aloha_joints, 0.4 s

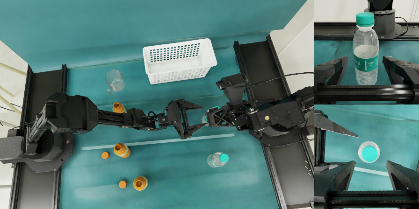R joints 15 -19 35 -26 78 101, 24 -213 187, 42 7 -91, 17 -99 0, 46. L joints 4 40 11 0 -47 1, 36 -166 102, 6 -100 -6, -100 -6 -1, 55. Camera -164 21 844, 34 -2 -94, -11 -99 -2
[0.065, 0.694, 0.193, 0.001, -0.821, 0.009, 0.98, 0.261, -0.335, 0.604, -0.450, 1.357, 1.761, 0.82]

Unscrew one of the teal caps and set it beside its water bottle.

[0.067, 0.792, 0.056, -0.001, -0.760, 0.006, 0.99, 0.221, -0.322, 0.642, -0.459, 1.293, 1.753, 0.81]
